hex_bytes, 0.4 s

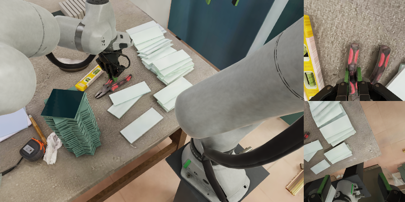R 228 388 684, -14 99 -7, 97 15 17, 91. L -162 695 639, 0 100 0, 86 0 -51, 17. Camera 710, 0 80 59, 100 -1 0

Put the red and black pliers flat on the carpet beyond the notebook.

8008008008008008000007E17CD5787FF803808FEB
